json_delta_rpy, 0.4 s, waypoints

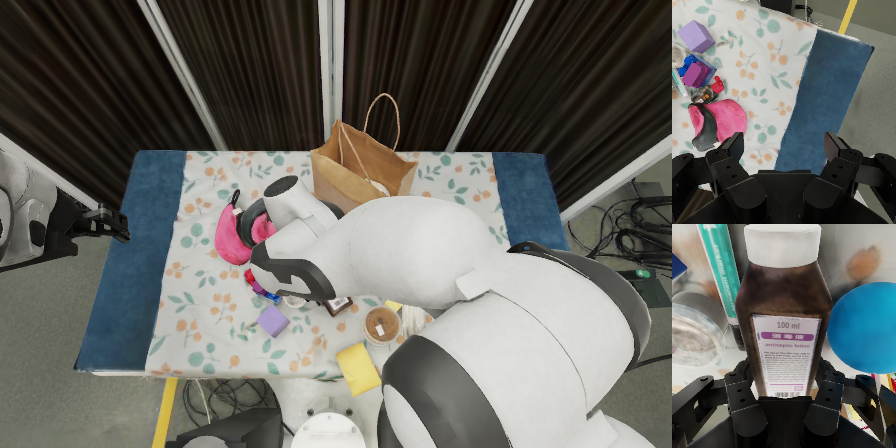R 374 -11 30, -40 -26 -88, 55 -84 0, 57. L 398 379 310, 0 0 -100, -27 96 0, 80. Camera 195 -40 882, 39 2 -92, 1 -100 -2

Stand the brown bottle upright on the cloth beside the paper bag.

{"right": {"position": {"x": 0.0, "y": -0.7, "z": 94.8}, "rotation": {"roll": -0.5, "pitch": -3.2, "yaw": -2.4}, "grip": 0.20}, "left": {"position": {"x": 0.2, "y": 0.1, "z": -0.1}, "rotation": {"roll": 0.0, "pitch": -0.1, "yaw": 0.0}}}
